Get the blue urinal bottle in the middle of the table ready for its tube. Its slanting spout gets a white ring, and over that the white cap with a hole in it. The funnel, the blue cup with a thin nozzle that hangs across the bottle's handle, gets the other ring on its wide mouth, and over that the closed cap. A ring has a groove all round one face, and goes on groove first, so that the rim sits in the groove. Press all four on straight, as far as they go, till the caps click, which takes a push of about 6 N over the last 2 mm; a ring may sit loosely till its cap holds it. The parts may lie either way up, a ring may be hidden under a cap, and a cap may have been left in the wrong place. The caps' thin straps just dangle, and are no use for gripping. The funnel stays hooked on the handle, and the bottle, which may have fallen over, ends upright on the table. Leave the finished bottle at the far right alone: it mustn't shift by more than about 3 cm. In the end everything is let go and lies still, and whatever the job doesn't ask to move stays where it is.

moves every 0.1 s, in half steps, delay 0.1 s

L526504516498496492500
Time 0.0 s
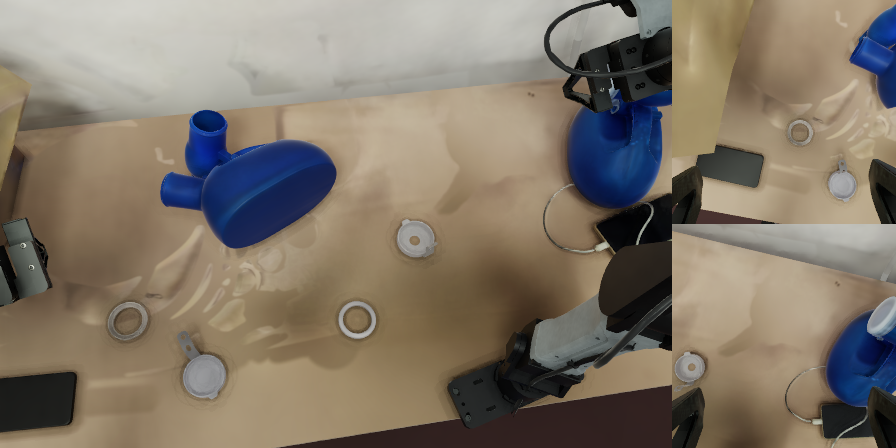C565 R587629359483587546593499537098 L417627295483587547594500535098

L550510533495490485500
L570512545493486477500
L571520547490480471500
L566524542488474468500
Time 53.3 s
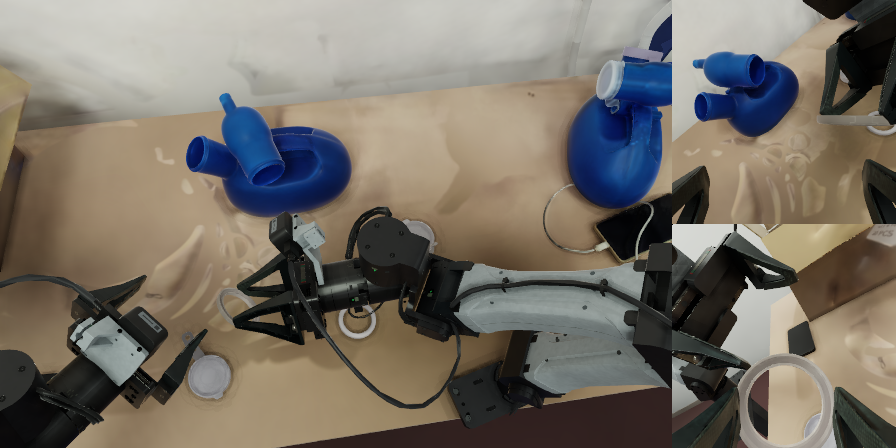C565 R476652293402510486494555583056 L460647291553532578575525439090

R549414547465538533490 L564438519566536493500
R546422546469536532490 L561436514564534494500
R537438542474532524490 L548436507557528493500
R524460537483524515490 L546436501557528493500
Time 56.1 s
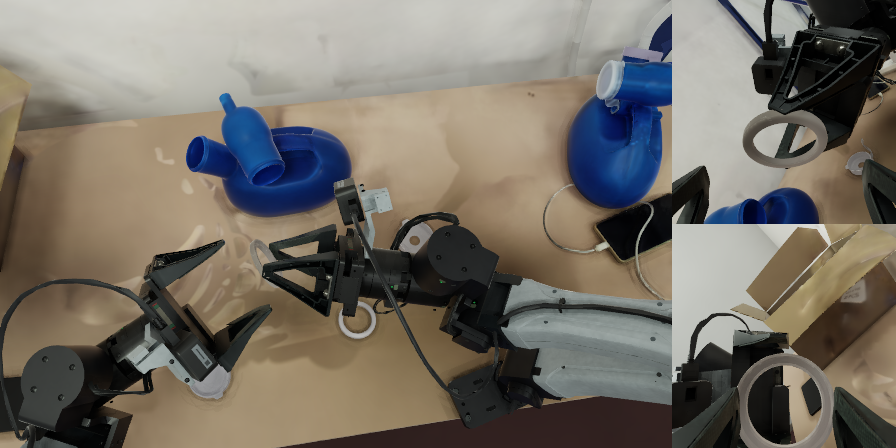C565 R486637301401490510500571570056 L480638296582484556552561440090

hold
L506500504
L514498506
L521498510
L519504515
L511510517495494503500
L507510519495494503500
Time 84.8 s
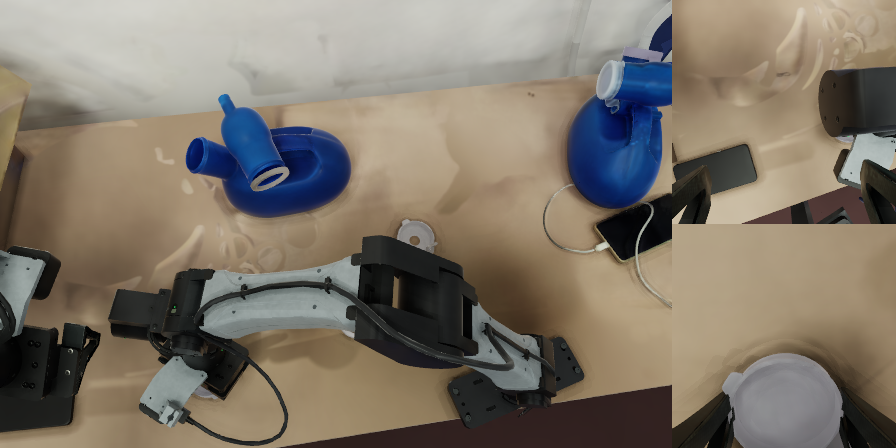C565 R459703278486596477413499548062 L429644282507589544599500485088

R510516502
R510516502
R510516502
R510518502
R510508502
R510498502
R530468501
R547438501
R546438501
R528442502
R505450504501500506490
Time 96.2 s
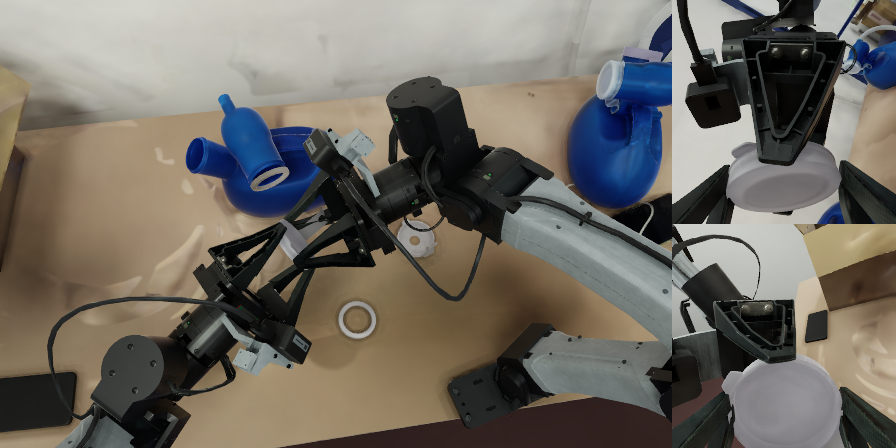C565 R492633304411521460472544585062 L494633303570479569550583475062

R499500503502502499523 L499494498
R499500503502502499521 L499494498
hold
L504514503
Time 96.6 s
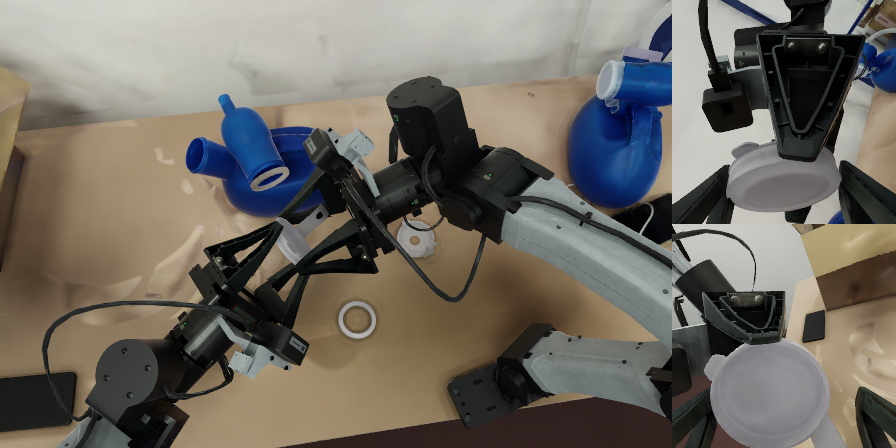C565 R492633304410521461473543586083 L494630302569475568552582477062

L504516503
L504516503
L503514505
R523492511 L487524493492496497490
R548488523 L471532483487490493490
R546498546509496495500 L471534488481482485490
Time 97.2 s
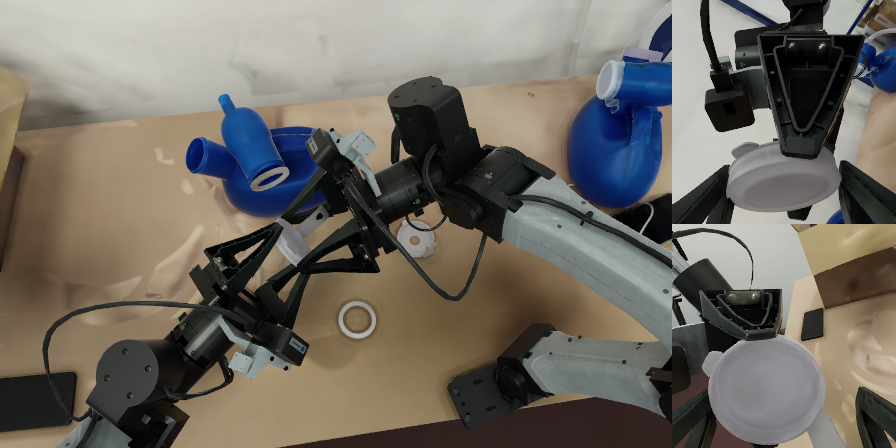C565 R493634306410522462475544586083 L493632302569477569552582476062

R533512555515492490500 L478516500482476478490
R516534550513488486500 L487500509485474474490
R510554546513488482494 L484506517483472475490
R508556550517490480494 L482514522481470476490
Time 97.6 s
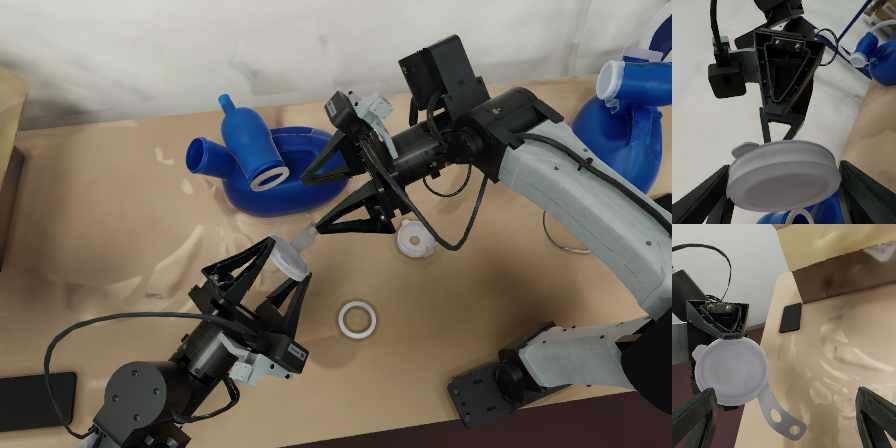C565 R497635317411529465477537590082 L492636301561478576560576473062

R501552560521492480500 L483518524478468475490
R499556568522494477500 L483514524480468474490
R500558570523494475500 L483510524481468472490
R499560572523494475500 L483504524483468471490
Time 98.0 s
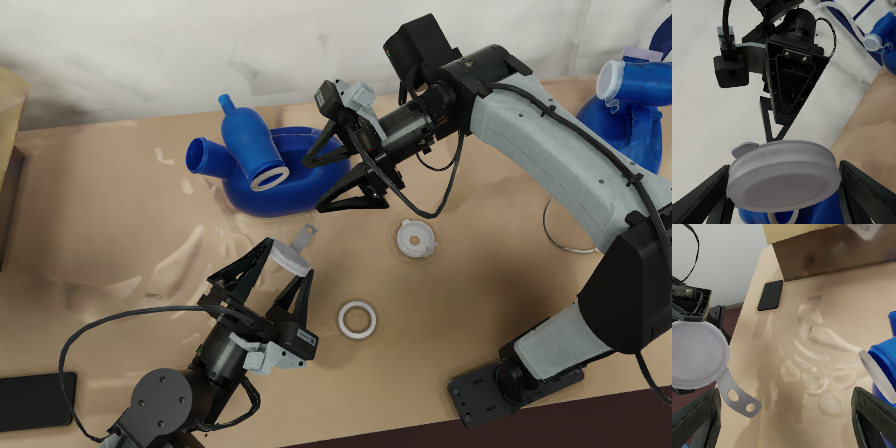C565 R497642328415542467478529593078 L492640303549483585569567473062

R500560574523496475494 L483502524483468471490
R501562576521496476494 L482502522483468471490
R499560577521496476500 L484506522481468472490
R500560579520496474500 L487514522478468475490
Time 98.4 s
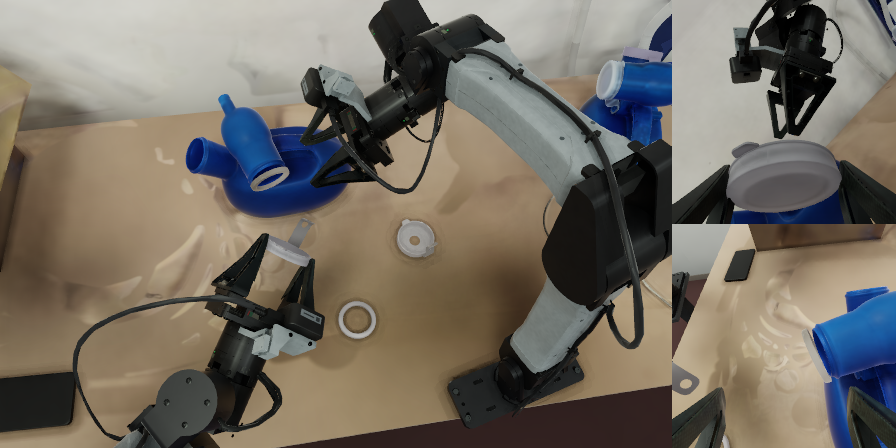C565 R496649341421555473479518596073 L491641306535485592580556479062

R500562579520498474500 L487520522477470476490
R500564579520498474500 L487524522477470476490
R501564578519498475493 L488528520476470479490
R501564580519498475493 L489530519476470479490
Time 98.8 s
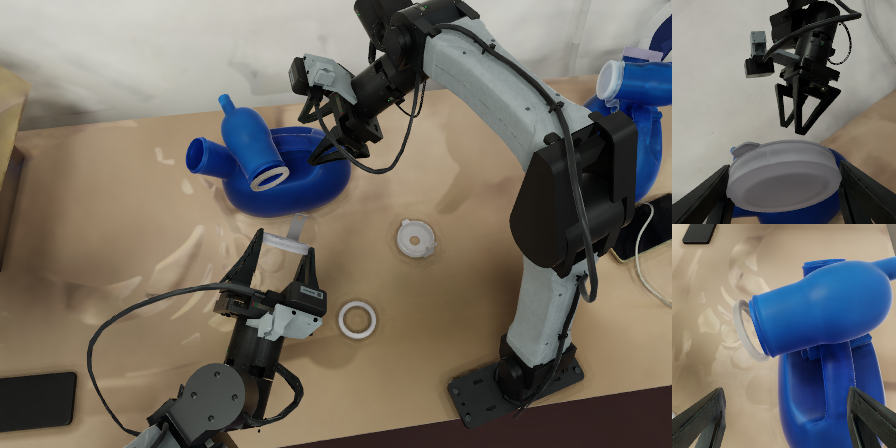C565 R494657354428566480480507598071 L490643309521490597589543485062

R501566580519498475500 L489530519476470479490
R504552552512498480500 L489534519472468476490
R506538526503500485500 L490538521469464473490
R507524505498500492500 L490542521468462472490
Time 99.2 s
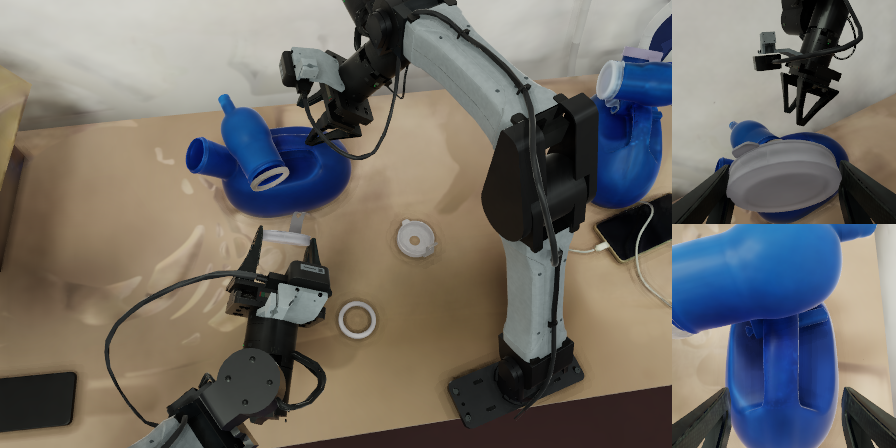C565 R494664365435575488479498598067 L490645312508499600595531493062

R504516503495500496500 L488548520465460471490
R502514499494500496500 L484556517463458472490
R502514499494500496500 L483558515461458473490
R502514499495500498500 L481560512462458474490
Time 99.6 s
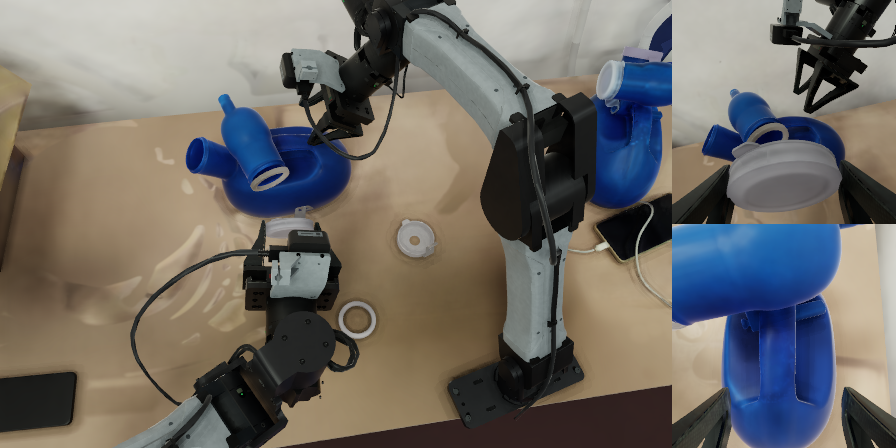C565 R494664366437576488479498598067 L491647317492514599599512507062

R502512499 L479562508461458477490
R500508500 L474564506460458478490
L471562504460458478490
L465560502461460481490
